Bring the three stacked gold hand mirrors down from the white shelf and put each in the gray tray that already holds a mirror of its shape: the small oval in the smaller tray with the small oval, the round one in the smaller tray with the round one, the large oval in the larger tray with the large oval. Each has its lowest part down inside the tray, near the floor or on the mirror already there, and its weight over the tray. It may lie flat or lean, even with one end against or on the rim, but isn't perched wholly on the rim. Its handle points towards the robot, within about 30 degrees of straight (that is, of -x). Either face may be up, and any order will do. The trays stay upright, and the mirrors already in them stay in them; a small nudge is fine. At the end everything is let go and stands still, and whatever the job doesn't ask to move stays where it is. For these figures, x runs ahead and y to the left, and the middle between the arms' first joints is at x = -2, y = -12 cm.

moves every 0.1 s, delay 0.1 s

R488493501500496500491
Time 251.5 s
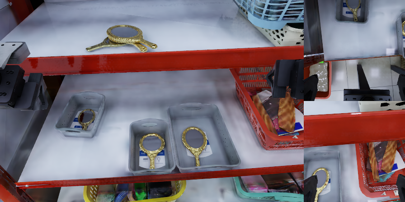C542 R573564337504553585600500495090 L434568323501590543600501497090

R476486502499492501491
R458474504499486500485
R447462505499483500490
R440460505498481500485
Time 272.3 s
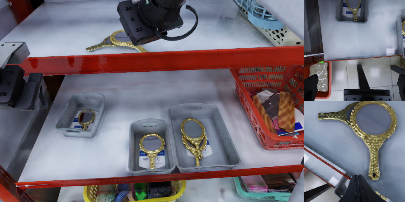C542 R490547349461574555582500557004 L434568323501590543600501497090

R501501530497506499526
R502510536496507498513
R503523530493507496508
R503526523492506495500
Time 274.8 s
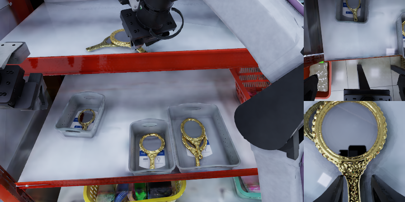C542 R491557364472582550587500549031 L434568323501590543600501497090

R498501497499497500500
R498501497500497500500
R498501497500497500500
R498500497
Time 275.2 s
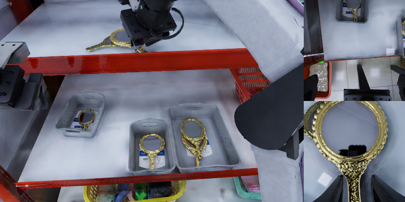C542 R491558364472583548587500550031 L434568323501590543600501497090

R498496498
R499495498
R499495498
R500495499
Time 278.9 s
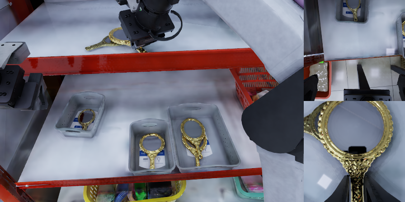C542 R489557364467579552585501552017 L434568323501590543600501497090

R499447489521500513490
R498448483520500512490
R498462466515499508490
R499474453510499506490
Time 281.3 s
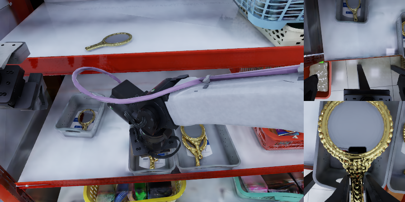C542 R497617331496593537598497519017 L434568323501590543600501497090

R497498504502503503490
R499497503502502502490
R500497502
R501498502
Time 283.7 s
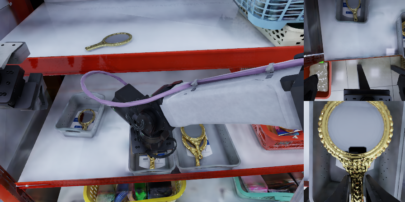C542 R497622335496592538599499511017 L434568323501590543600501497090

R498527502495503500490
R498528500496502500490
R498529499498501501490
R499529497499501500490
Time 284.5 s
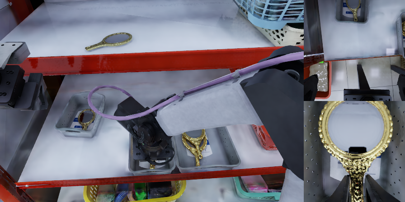C542 R497632337497592538600501506017 L434568323501590543600501497090

R500512497
R501513496
R502513496
R502511497
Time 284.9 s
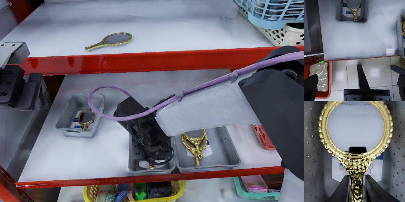C542 R497633337497593538600501506017 L434568323501590543600501497090

R502507497
R500503498
hold
hold
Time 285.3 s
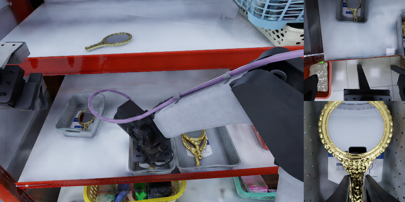C542 R497635337498593537600499506017 L434568323501590543600501497090

R501500499500500500518 L507490508503506499491
R500500499500500500518 L513479516506512498491
R501500499500500500516 L523463528512520497485
R500499500 L531454534515526496490
R501490503501499500500 L537453538515529495485
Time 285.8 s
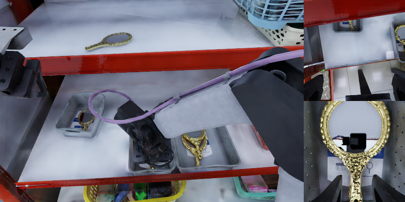C542 R497635337498593537600499506034 L438559330508586551599501483072

R503480506502500500500 L539454539515530494490
R507468507504500500500 L537465538513529493485
R510456507506499501500 L535474536512528493490
R518448508509499502500 L536487543511529492486
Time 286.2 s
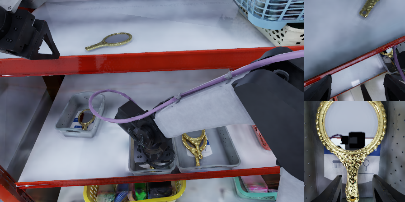C542 R499632336500593537600498505034 L448548343527578556590499457053

R525448507510499502500 L538492553512532492491
R541453502509500500500 L537497558513532491495
R556459496508500498500 L536499559514532491500
R565462493508501497500 L530502545513527492500
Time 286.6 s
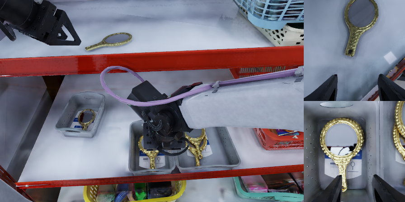C542 R507619338496589545600503503034 L456550358546573550577496436045

R566461492509500497500 L525503533512523493500
R564461492510500497500 L517498517510515494500
R564463491510500496500 L512494508508510496500
R560466489510500496500 L509493503506507497500
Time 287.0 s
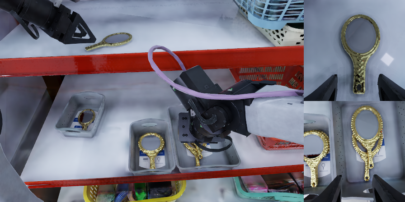C542 R528606337499584555600503497034 L462552367559567546564497423045

R556469488509499496500 L507496502504505497500
R543476488507497497500 L506497501503504497500
R532482490505496497500 L506497501502503498500
R513491493502494498500 L505498501501503498500
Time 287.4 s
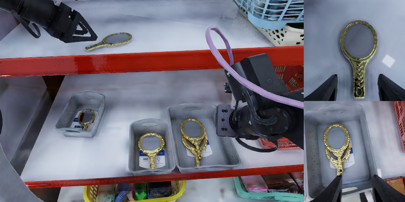C542 R548596335505576564599502490034 L463551368561565546561499421045

R502496495500493498500 L503499500
R496499497499494499500
R496498498500495500500
R497498499500496501500
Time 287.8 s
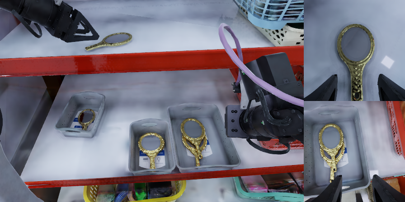C542 R551595333505576564600500492034 L464551368563563545559499419045

R497497499501496501500
R497497499501497501500
R498497499
R499498500
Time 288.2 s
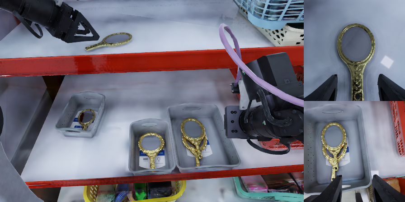C542 R549595333502576565600500496034 L464551368563563545559498419045

hold
hold
hold
hold
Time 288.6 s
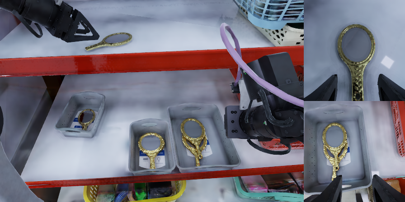C542 R549595333502576565600501496034 L464551368563563545559499419045

hold
L501505501499499502500
L501510503498499503500
L501514504497499504500
L500518505496499505500
L499520504496499505500
L499522502496498505500
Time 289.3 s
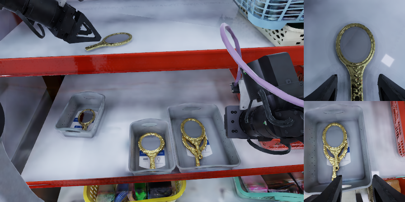C542 R549595333502576565600501496034 L465553368562565544558499419045

L499520500496498505500
L498515499498498505500
L498507500500499504500
L497505500500499503500
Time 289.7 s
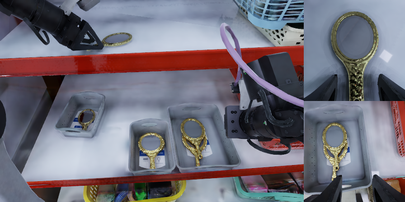C542 R549595333502576565600501496034 L465558368560569541559497419045

L498502500
L498502500
L498502500
L499502500
L499502500
L499502499
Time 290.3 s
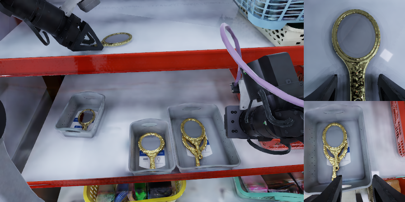C542 R549595333502576565600501496034 L465558369559570541559498419045

L499501499
L499501498
L499501498
L499501498
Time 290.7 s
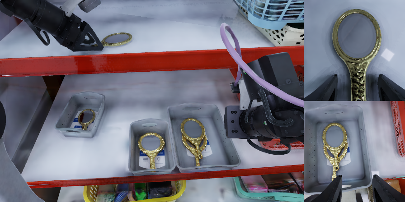C542 R549595333502576565600501496034 L465558369558570542559499419045

L499501498
hold
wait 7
L501502499499500500492
L501502499499500500492
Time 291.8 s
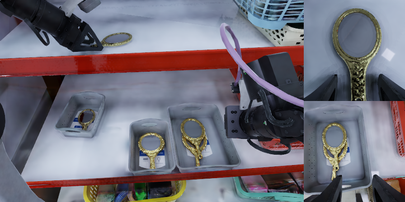C542 R549595333502576565600500496034 L465558369558570542559499419042

L500502499499500500460
L500502500499500500463
L500502500500500500477
L500502500500500500477
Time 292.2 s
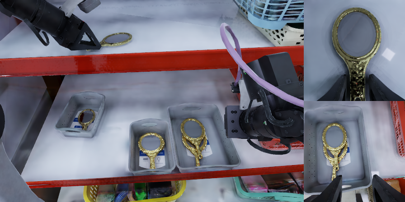C542 R549595333502576565600501496034 L464559368558570542559500419024

L500502500499500500477
L501492497500500498490
L501482493501500497490
L503472484503501495490
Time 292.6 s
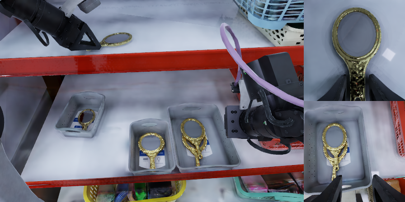C542 R549595333502576565600501496034 L465558368558570542559499419024

L505463478506502493490
L506460468509502491490
L507458458513503489490
L509467446514504487490
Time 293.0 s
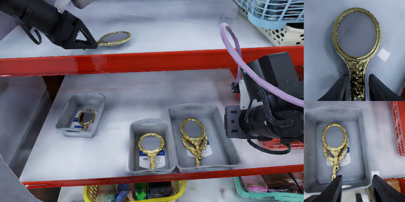C542 R549595333502576565600501496034 L465552358561568542560496420024

L509479440514505486490
L510492442514506485490
L510499445516506486490
L509505456516505488490
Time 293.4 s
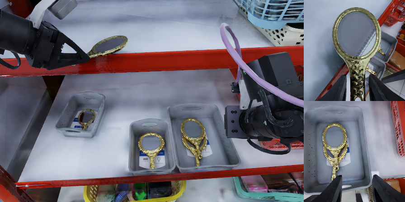C542 R549595333502576565600501496034 L466553336568558545559492420024

L507508467516505490490
L505514480515504493490
L502520488513503495490
L498532497512500498490
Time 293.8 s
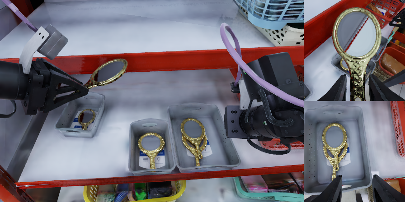C542 R549595333502576565600501496034 L467563324572551548559491420024

L494539504512498500490
L489542515512496501490
L484539524512494501490
L478536538513491501490
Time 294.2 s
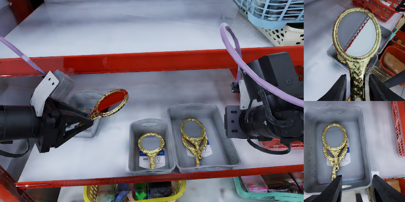C542 R549595333502576565600501496034 L465580322570550551563490423024

L473536546514488502490
L470533553514486503490
L466530557514484503490
L464525561514484504490
